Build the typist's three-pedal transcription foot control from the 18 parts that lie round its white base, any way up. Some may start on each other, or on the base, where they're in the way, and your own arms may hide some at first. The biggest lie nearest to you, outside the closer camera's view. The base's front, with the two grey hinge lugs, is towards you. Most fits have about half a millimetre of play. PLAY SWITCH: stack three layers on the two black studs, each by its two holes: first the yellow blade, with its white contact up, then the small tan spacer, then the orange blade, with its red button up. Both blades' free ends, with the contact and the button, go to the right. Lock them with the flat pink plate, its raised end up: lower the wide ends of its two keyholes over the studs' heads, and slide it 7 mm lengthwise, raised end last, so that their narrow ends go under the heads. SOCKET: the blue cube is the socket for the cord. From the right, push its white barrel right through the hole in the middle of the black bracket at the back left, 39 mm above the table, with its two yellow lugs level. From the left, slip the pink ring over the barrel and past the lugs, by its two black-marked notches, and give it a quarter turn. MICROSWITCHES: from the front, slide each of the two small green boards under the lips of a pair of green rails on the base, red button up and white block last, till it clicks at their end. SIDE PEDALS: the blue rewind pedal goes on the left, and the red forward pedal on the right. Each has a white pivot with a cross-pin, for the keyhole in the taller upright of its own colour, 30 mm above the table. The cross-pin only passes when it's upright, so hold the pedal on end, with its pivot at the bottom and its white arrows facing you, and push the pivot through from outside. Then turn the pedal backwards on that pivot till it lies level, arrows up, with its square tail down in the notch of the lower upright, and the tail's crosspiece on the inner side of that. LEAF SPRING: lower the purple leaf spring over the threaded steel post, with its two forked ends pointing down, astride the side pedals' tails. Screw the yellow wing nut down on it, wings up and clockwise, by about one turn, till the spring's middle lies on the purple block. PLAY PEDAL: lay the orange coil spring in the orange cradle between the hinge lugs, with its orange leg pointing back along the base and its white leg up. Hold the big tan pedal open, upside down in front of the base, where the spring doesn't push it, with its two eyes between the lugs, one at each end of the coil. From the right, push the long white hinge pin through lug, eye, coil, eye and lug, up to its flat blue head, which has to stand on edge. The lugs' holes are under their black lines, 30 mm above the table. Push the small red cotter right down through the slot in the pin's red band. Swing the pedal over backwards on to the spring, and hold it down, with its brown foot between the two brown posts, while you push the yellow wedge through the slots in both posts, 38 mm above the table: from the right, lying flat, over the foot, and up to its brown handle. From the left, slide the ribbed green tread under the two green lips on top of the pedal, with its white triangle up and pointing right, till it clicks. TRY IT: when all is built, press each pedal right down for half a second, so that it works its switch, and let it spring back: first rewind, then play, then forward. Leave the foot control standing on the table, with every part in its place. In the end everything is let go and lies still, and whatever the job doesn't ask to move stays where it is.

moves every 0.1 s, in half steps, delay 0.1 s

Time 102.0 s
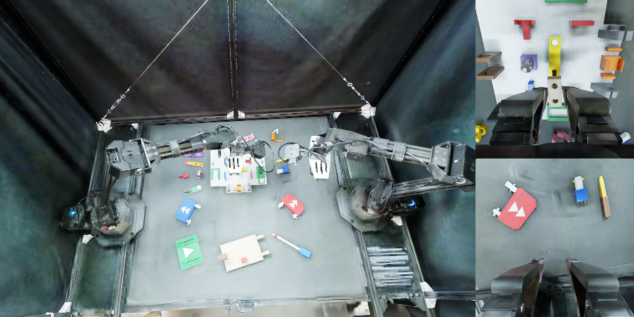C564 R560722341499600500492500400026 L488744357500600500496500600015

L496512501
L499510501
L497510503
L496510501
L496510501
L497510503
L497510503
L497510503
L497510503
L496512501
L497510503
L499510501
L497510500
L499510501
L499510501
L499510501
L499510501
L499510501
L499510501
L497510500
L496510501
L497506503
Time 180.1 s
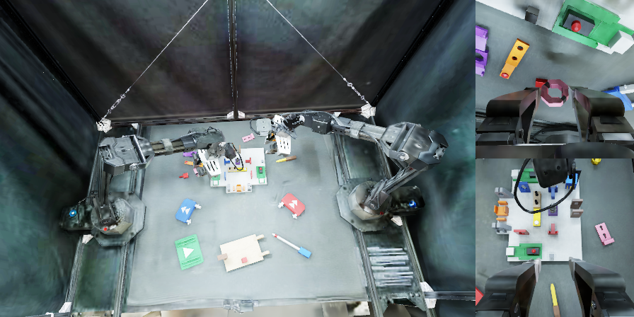C564 R520728368451587499503500400034 L452748352457589483456496590031

L490512498501454504490
L490512498500454506490
L490512498498454507490
L492512500498454507490
L492512500498454507490
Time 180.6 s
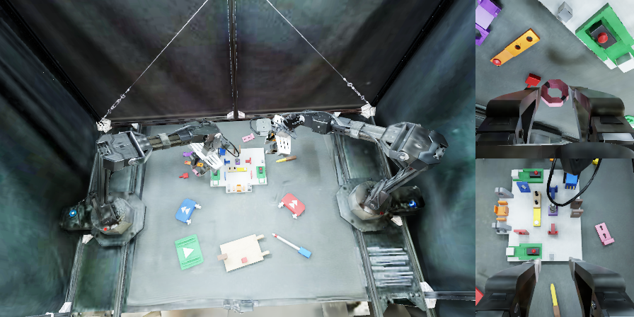C564 R520728368451587499503500400034 L451748352465589471428494569031

L492512500497454508490
L493510501497454508490
L493510498495454510490
L494510500495454510490
R481502509 L494510500494454511490
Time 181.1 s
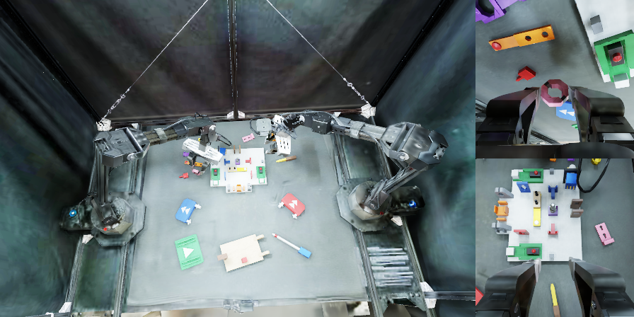C564 R520728368451587499503500400034 L452748352474588460409491540031

R460504515 L496510501492454509490
R436504525500500500466 L496510501494458511490
R421504522501498501466 L496510501494462511490
R421504520501498501481 L497510500494468508490
R420508518 L497510500494470508490
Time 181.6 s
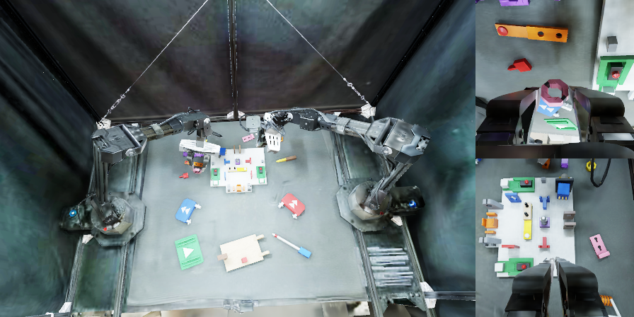C564 R510731372452587499502500400000 L453747353484586452401487511031

R418510517 L496510501492468509490
R418512514 L496508501492468509490
R419520511 L497508503491464511490
R419524508 L498508504489460512490
R442514504 L497510503492472509490
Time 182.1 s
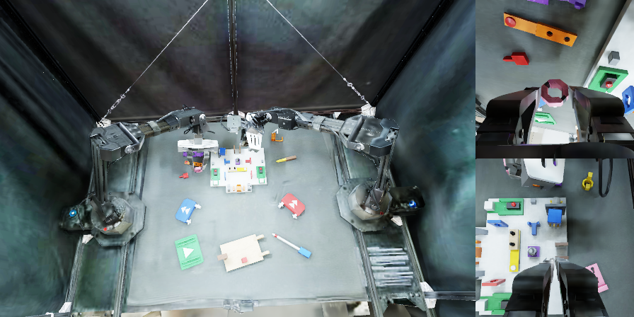C564 R495737376452588498502499400000 L454747354492584446402483488031

R459512499 L497510503491470511490
R467512500 L498508504489464512490
R470510500 L498508507488456513490
R473504497 L498508510486454515490
R479496495 L501506510485456513490
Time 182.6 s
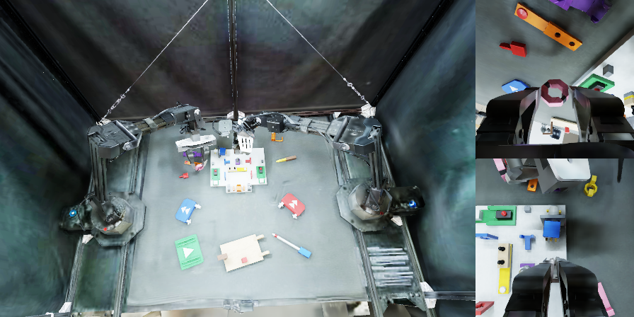C564 R488743377453588498503499400000 L455746357502581442410476463031

R483488496 L501504510485456513490
R486484496 L499506511484456515490
R486482496 L501504513482456513490
R487484498 L502504514482456513490
R487484498 L501506516481456514490
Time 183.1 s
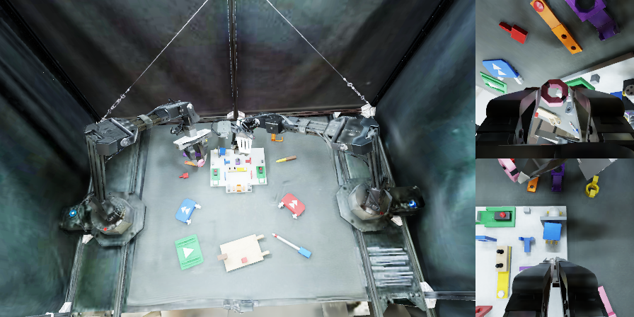C564 R487744377453588498503499400000 L457744360516577438429466439031

R487484498 L501506516481456514490
R489484497 L501506516478456514490
R489482497 L499506517478458514490
R489484497 L499506517478458514490
R489482497 L500508518477458513490
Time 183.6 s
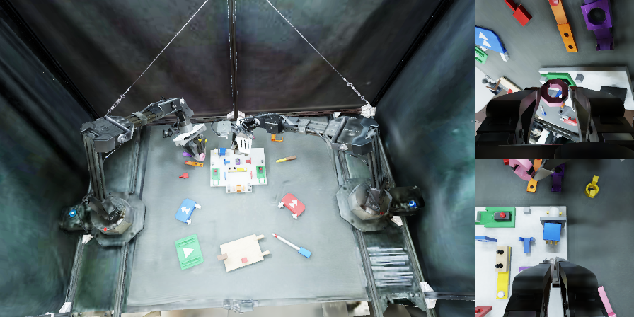C564 R487744377453588498503499400000 L458741365530572438455453424031

R489482497 L499510520475458514490
R490486498 L499508523474458513490
R492486500 L497510521474458513490
R496490501 L496514522474458513490
R497490500 L497516524471458513490
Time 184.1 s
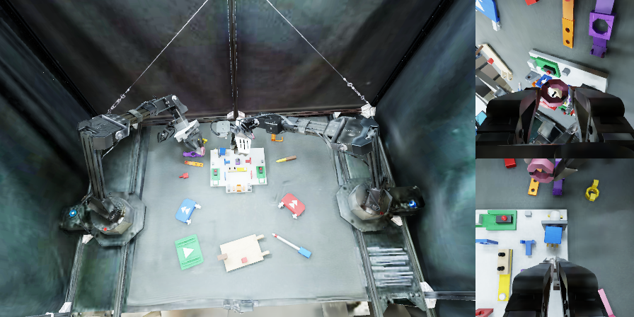C564 R486744376452588498503500400000 L459740371544567440483440422031

R497492500 L499534520474466510490
R497490500 L499546514480474507490
R497492500 L501546507484482506490
R497492500 L508538500487490506490
R497492500 L513532496488494505490
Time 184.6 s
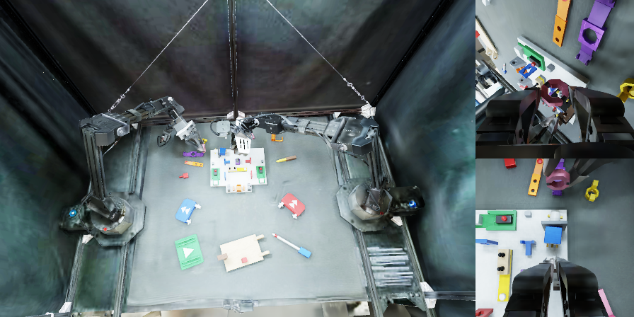C564 R486744376452588498503500400000 L459744376553562442500432427031

R497492500 L516528494491496502490
R497492500 L517522495493496501490
R497492500 L517518492494498503490
R499492501 L519518491494500503490
R499492501 L519516491494500503490
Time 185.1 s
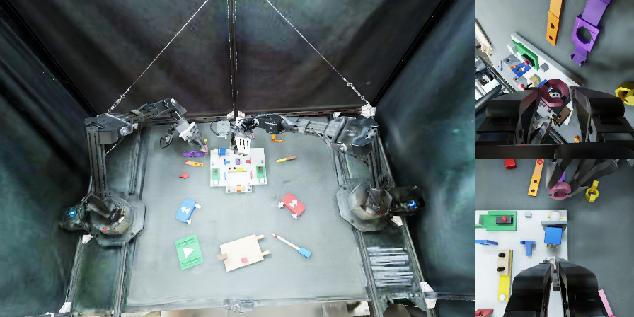C564 R486743376452587498503500400000 L461747377554562443502431428031

R500492500 L519516491494498503490
R500492500 L513514494493498504490
R499492501 L507514493493498504490
R500492500 L506512492493498501490
R500492500 L503512492493500501490
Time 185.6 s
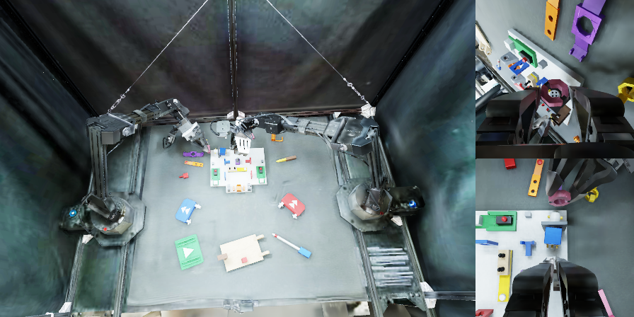C564 R486743376452587498503500400000 L464747377554562443502431427031

R500494500 L502514490493500504490
R499492501 L502514490493500504490
R499492501 L502514490494500503490
R499492501 L503512492494498503490
R499494501 L503512492494498503490
R499492501 L502512490493500501490
R499494501 L502512490493500501490
R500496500 L502512490491500502490
R500496500 L502514490493500504490
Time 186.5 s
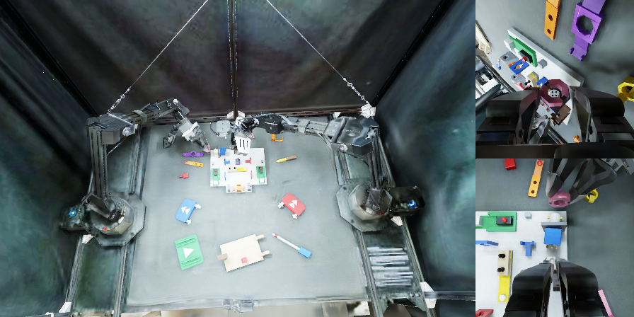C564 R486743376451587499503500400000 L464747377554562443502431428031

L503512492494498503490
L503512492494498503490
L502512490494500503490
L502512490494500503490
L502512490494500503490
L502512490491500502490
L502512490493500501490
L502512490494500503490
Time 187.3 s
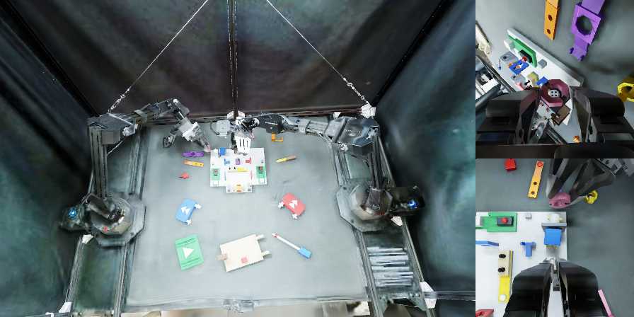C564 R486743376451587499503500400000 L464748377554562443502431428031

L502512490494498503490
L502512490494498503490
L502512490494500503490
L502510490493500501490
L502510490493500501490
R500504500 L502512490494500503490
R500512497 L502512490493500504490
R500518497 L502512490494500503490
R499520496500498497500 L502512490494500503490
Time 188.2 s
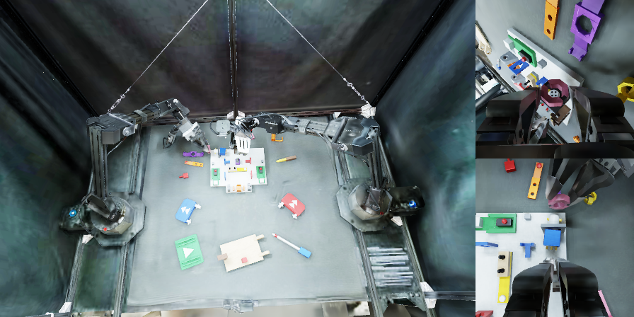C564 R485742376450587499502501400000 L464748377554562443502431428031

R502526496 L502512490494498503490
R500530497 L502512490494498503490
R499534499 L502512490494500503490
R497538500 L501512489491500502490
R497536500 L501510489491500502490
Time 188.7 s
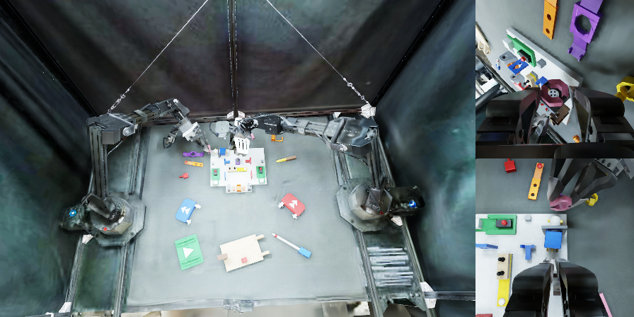C564 R485744376450587499503501400000 L464748377554562443502431427031

R496534498 L501510489493500501490
R493536498 L502512490494498503490
R493534498 L502512490494498503490
R493528498 L502512490494500503490
R496524498 L501512489491500502490
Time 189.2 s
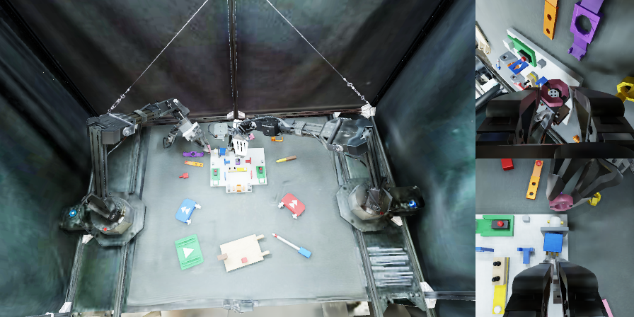C564 R483746376450587499503501400000 L464748377554562443502431427031

R497520500 L501510489493500501490
R496520498 L502512490494500503490
R497520500 L502512490494498503490
R497520500 L502512490494498503490
R497520497 L502512490494500503490
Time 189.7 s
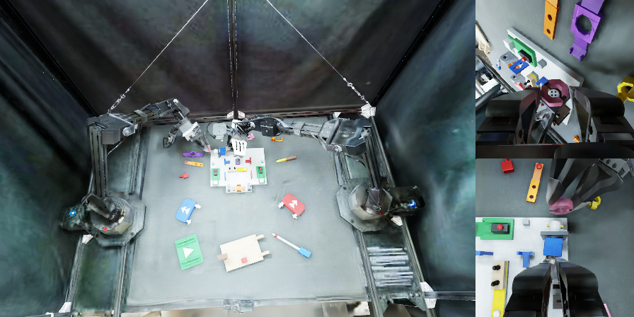C564 R482746376450587500503501400000 L464748377554562443502431427031

R496520498 L501512489491500502490
R497522497 L501512489491500502490
R495520497 L502512490494500503490
R500500500500500500500 L502512490494498503490
R500500500 L502512490494498503490
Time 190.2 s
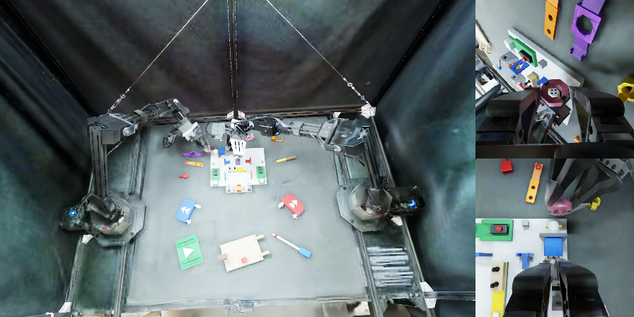C564 R481746376451587499503501400000 L464748377554562443502431428031

L502512490494500503490
L501512489491500502490
L501512489491500502490
L502512490494500503490
L502512490494498503490
L502512490494498503490
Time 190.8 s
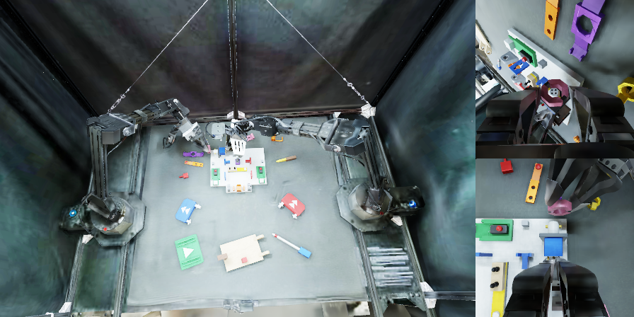C564 R481746376451587499503501400000 L464748377554562443502431428031

L502512490494500503490
L501512489491500502490
L501512489491500502490
L502510490494500503490
L503512492494498503490
L502512490494498503490
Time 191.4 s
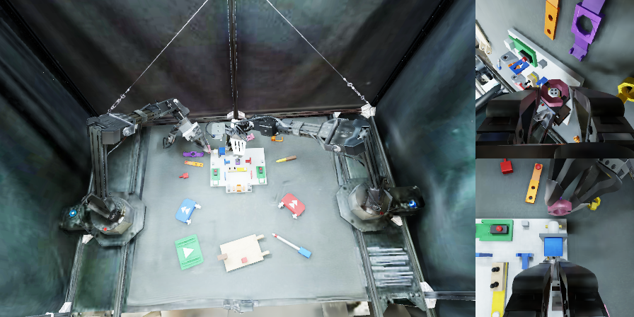C564 R481746376451587499503501400000 L464748377554562443502431428031

L499514484490500504490
L500514479487500504490
L500508482490500504490
L501506486491498502490
L502500490494498503490
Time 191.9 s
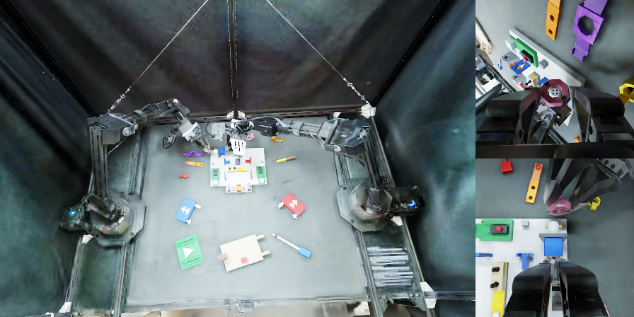C564 R481746376451587499503501400000 L464747377554561442502430428031

L502496493
L502492496497498500490
L503488500
L501490501
L501490501500498500490
L503490500
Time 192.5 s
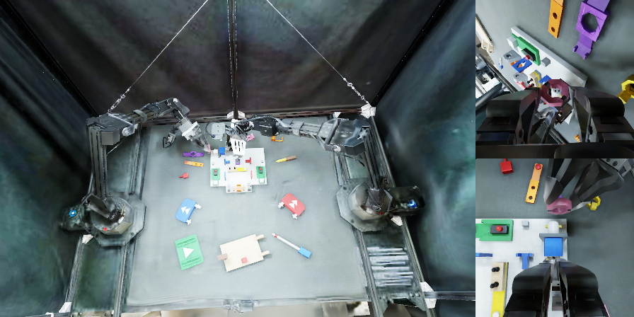C564 R481746376451587499503501400000 L464746377554561442502430428031

L503496497
L503506495494500503490
L505512490494500503490
L506514489493500504490
L506518486493500504490
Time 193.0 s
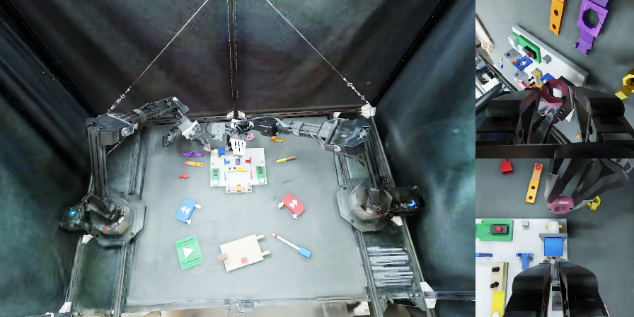C564 R481746376451587499503501400000 L464745377554562443502431427031

L507522483490500504490
L507522483490500504490
L506522486490500504490
L505522488490498504490
L503524489493498504490
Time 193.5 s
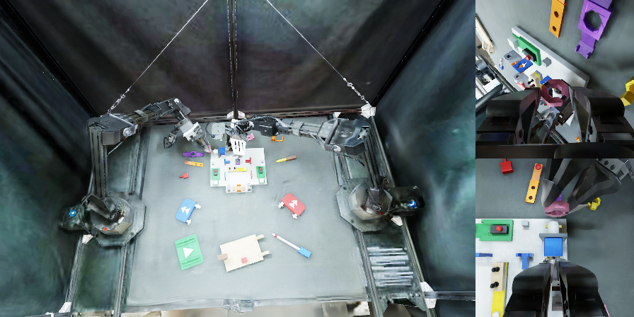C564 R481746376451587499503501400000 L465747376553561441502430429031

L503524492493498504490
L503526489493500504490
L503524489493500504490
L503518489494500503490
L502514493
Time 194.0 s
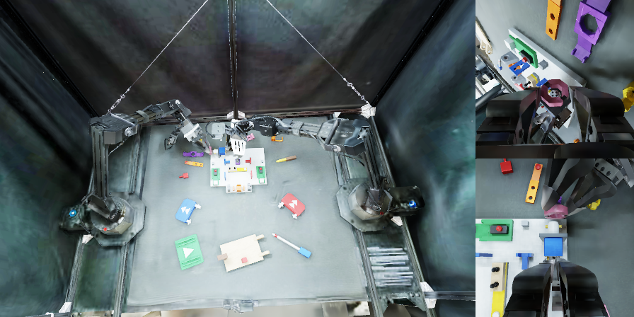C564 R481746376451587499503501400000 L465749376553561441503430429031

L500508494499500501490
L500508497
L499508496
L500506494
L500506494
L500506494
L500506494
L502506496
L500506494
L502504496
L502506496
L502506496
L500506494
L502504496
L502506496
L502504496
L502506496
L500506494
L502506496
L502504496
L502506496
L502504496
L500506494
L500504497
L502506496
L502506496
L502506496
L500506494
L507506496
L513508496
L514508495
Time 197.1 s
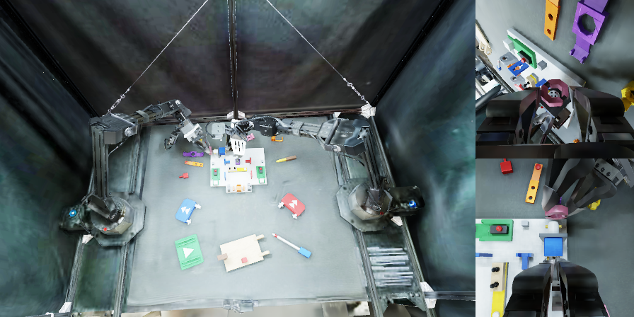C564 R481746376451587499503501400000 L465749376553562442502430429031

L513508496
L513508496
L511508498
L510510496
L510508496
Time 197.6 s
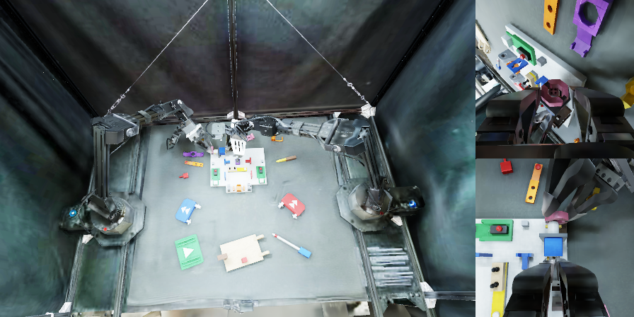C564 R481746376451587499503501400000 L467749376553562442502430428031

L512508495
L514506495
L516508497497498500490
L500500500500500500490
L500500500
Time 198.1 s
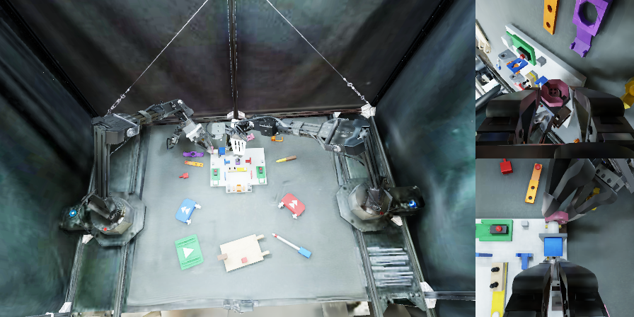C564 R481746376451587500503501400000 L467749376552562441502430429031

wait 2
L494500500
L490498501500498500490
L489496502
L489498499
L489498497497498500490
L490500495
L490500495
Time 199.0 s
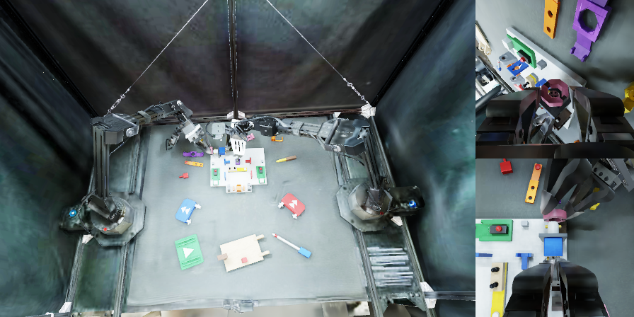C564 R481746376451587500503501400000 L466749375552561441502430429031

L497498497
L501498501
L504498502500500500490
L507498502
L510502502
L511506498
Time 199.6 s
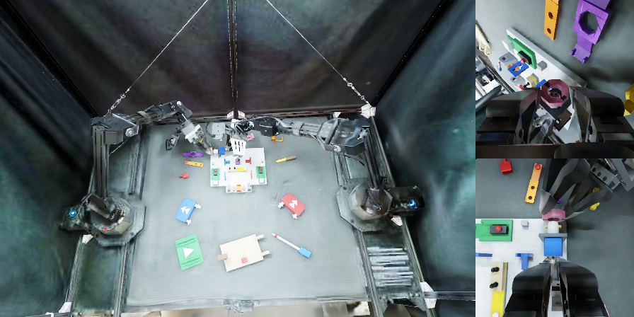C564 R481746376451587500503501400000 L466749375553561441502430429031

L510506496
L510506496
L510506496
L510508496
L509508498
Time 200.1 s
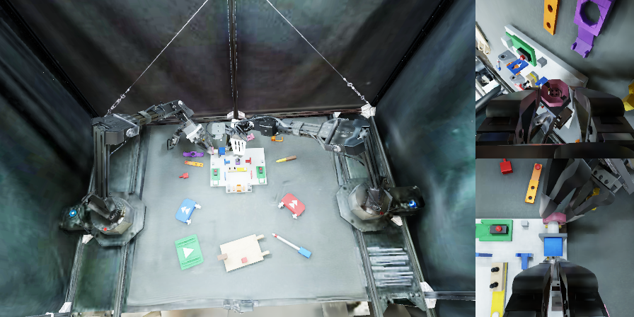C564 R481746376451587500503501400000 L468749375553562442501431428031

L510508496
L511506498
L513506499
L513506499
L513506499
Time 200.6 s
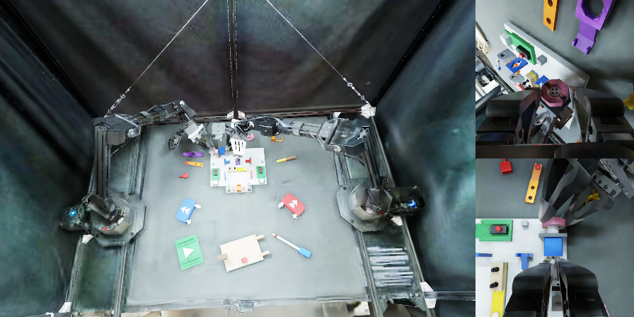C564 R481746376451587500503501400000 L469749375552562441501431428031

L513506499
L513506499
L513506499
L513504499
L511506501
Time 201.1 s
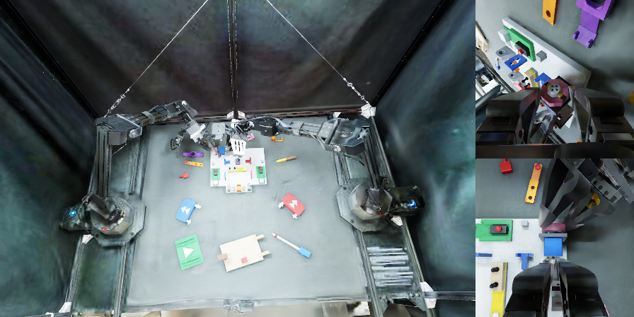C564 R481746376451587500503501400000 L471749375552562441501431428031

L510506499
L513506499
L513504499
L514504501
L516506499
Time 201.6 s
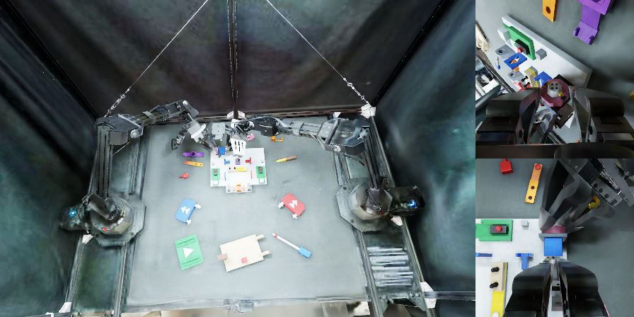C564 R481746376451587500503501400000 L472749375552562441501430428031

L518506500
L500500500500500500490
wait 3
L503500500500500500514
R501502499 L503500500500500500511
L499500501500500500508
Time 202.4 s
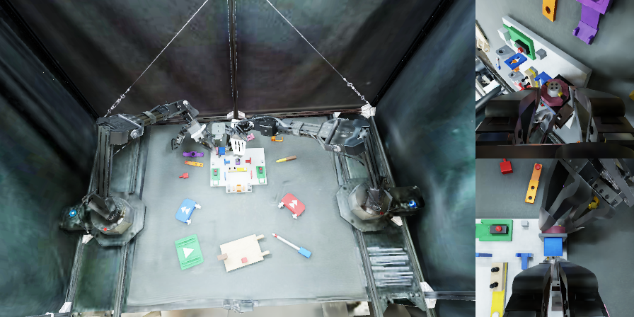C564 R481746376451587500503501400000 L472749375552562441501430428036

hold
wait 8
R501500499500500500508 L499500501500500500495
L500500500500498500495
L501500501500498500495
L500500500500500500495
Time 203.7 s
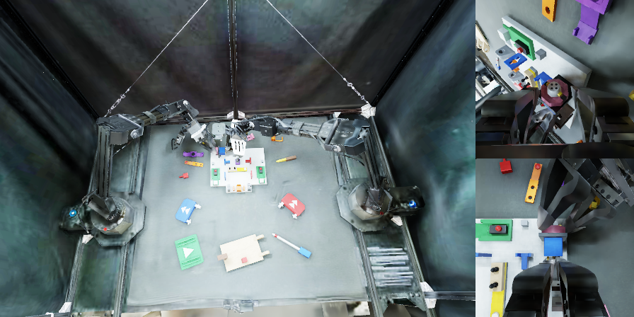C564 R481747376450587500503501400000 L472749375552562441501430428036

L500498500500500500495
L500500500500498500495
L499500501500498500495
L499502501500498500495
L499500501500498500495
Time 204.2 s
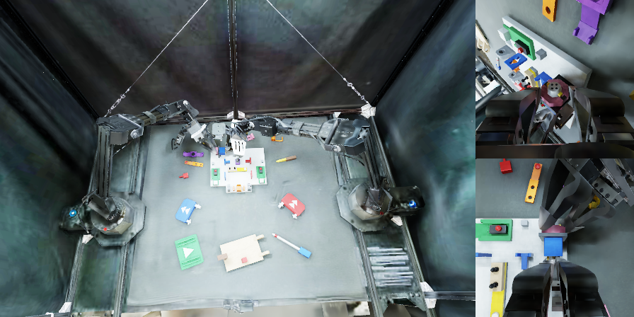C564 R481747376450587500503501400000 L472749375552562440501430428031

L500502500500500500508
hold
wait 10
L507500502
L511498503
L511500503501498499500
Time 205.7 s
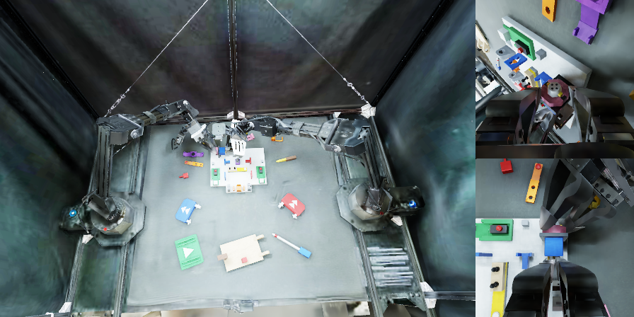C564 R481746376450587500503501400000 L472749375551562440500430428031

L513502502499498499500
L515506502
L500500500500500500500
hold
hold
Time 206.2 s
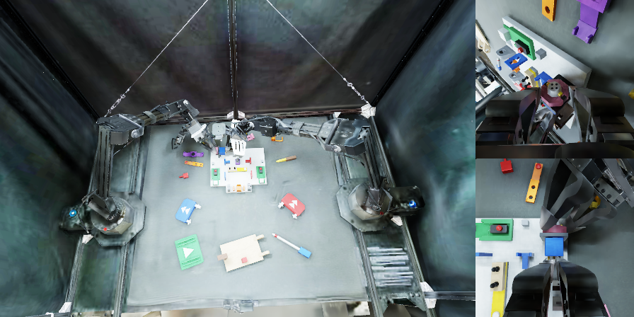C564 R481747376451587500503501400000 L472749375551562440500430428031

hold
R496498498 L501500501
R492496494
R492496491
R489494491
R492494494
R491496492
R490494495
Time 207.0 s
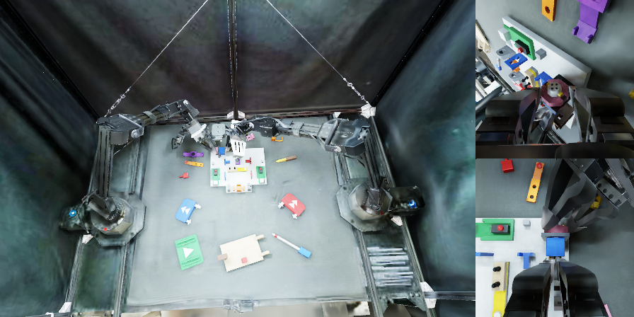C564 R481747376451587500503501400000 L472749375551562440500430428031

R490494495
R492496494
R492496497
R492496497
R492496497
R492496497
R492496497
R492496497
R492496497
R493498495
R493498495
R493498495
R493498495
R493498495
R493498495
R493498495
R493498495
R493498495
R495498494
R495498497
R495498497
R495498494 L507504499
R495498497 L509512498496498501500
R495498497 L510504499500498500500
R495498494 L511498501507498499500
R495498497 L510500502510498499500
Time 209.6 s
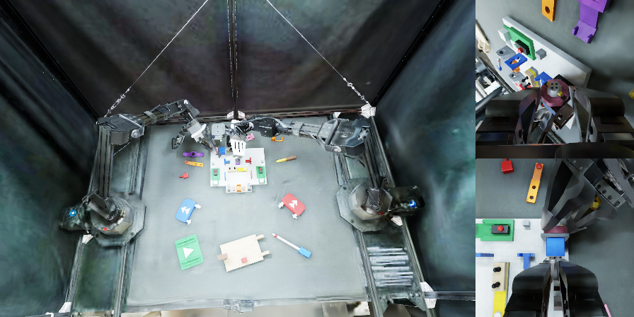C564 R481746376451587500503501400000 L472749375551562440500430428031

R495498494 L510500502513498499500
R495498494 L511498501514498498500
R493498495 L510500499517498498500
R495498494 L510500499518498500500
R493498495 L510500499518498500500
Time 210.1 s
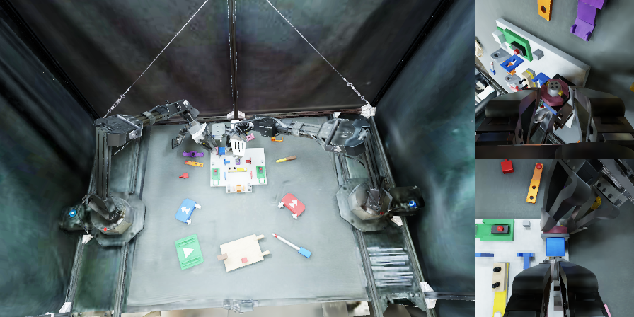C564 R481746376451587500503501400000 L472749375550567445500437423031

R495498494 L509502498521500500500
R493498495 L509502498524500500500
R495498494 L506502497527500500500
R495498497 L506502500528500499500
R493498495 L504504499531500499500
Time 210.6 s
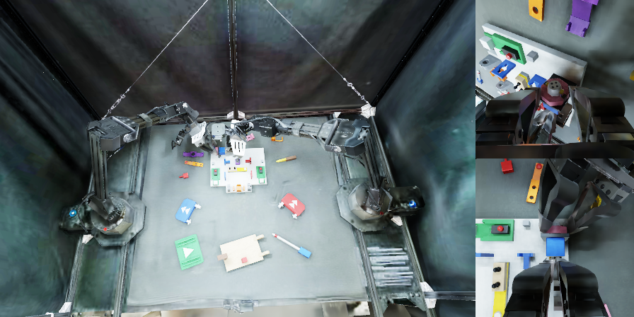C564 R481746376451587500503501400000 L472749376549576457501450413031

R495498497 L501504499534500499500
R495498497 L499506501535498501500
R495498497 L497504503535500501500
R495498494 L497506503535500501500
R495498497 L497506503537500502500
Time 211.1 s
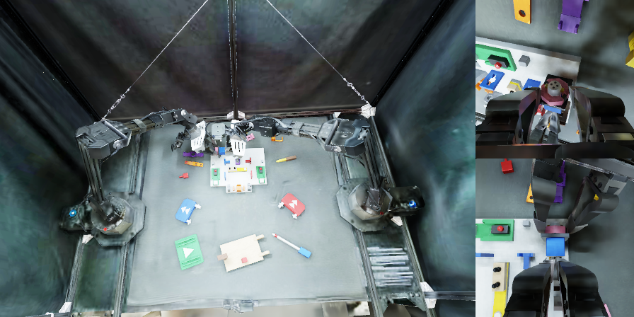C564 R481746376451587500503501400000 L472750376549584477501473404031

R495498494 L497508503535500503500
R495498497 L496506504535502503500
R495498497 L496508504534500502500
R495498497 L496508504534500502500
R495498494 L496508504534500502500
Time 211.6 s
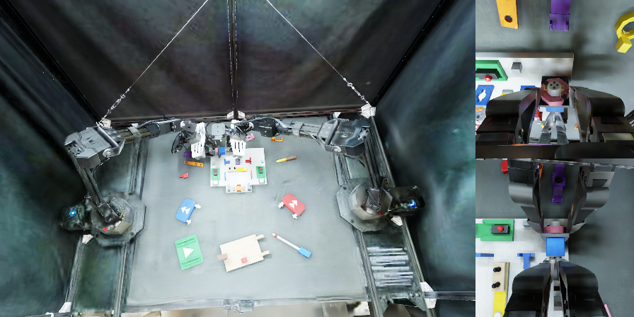C564 R481746376451587500503501400000 L472750376548588499501499400031

R495498497 L497508505535502503500
R495498497 L497506505535502503500
R493498495 L497506505537502502500
R495498497 L497506505537502502500
R493498495 L498506504537504502500
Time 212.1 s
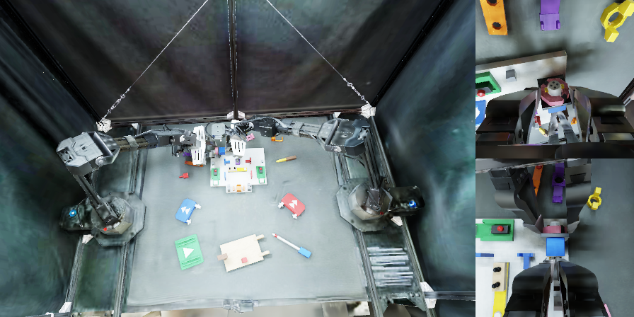C564 R481746376451587500503501400000 L472750377547585522501524403032

R493498495 L499506501537506502500
R495498497 L499506501531508502500
R495498497 L500504497525510504500
R495498497 L499508499524514508500
R495498497 L497508500518514508500
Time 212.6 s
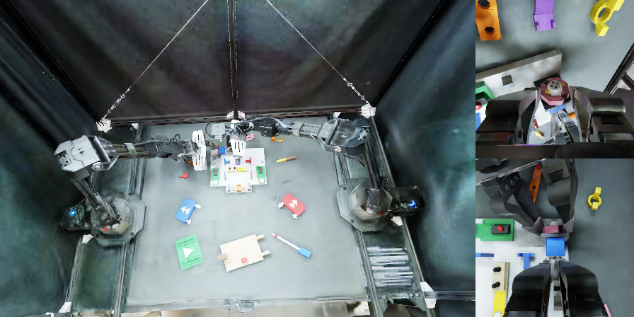C564 R481746376451587500503501400000 L472749377547579539503542409032

R495498497 L496508498512514508500
R495498494 L497508497505510506500
R495498497 L497508497504506504500
R495498497 L497506497503506503500
R495498497 L497508497503506503500
